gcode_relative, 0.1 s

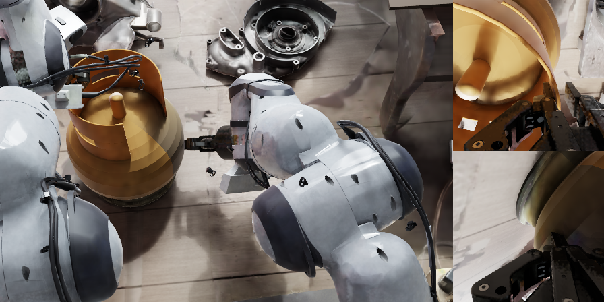R 647 54 -7, 40 73 -55, -38 68 63, 0. L 656 284 187, 19 -1 -98, 5 100 0, 21. Camera -117 42 1144, 54 -6 -84, -10 -99 0

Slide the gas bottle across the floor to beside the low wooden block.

T1 G91 G1 X0.1 Y-7.1 Z1.4 A-0.2 B0.1 C-0.1 S0.4
T2 G91 G1 X-0.6 Y-3.4 Z0.9 A-0.2 B-0.2 C0.0 S32.9
